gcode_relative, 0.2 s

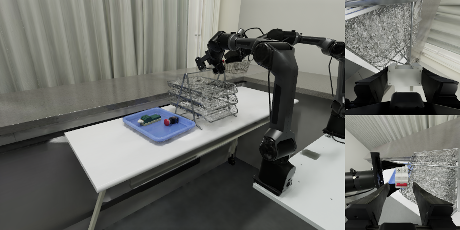R 415 59 344, 63 62 -47, 44 -78 -45, 58. L 457 106 310, 59 -57 -56, 65 -7 76, 74. Camera -235 875 472, 74 -55 -39, -60 -80 0

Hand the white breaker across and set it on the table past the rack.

T1 G91 G1 X13.1 Y12.6 Z-10.9 A0.0 B0.0 C0.0 S58.0
T2 G91 G1 X0.0 Y0.0 Z0.0 A0.0 B0.0 C0.0 S57.3
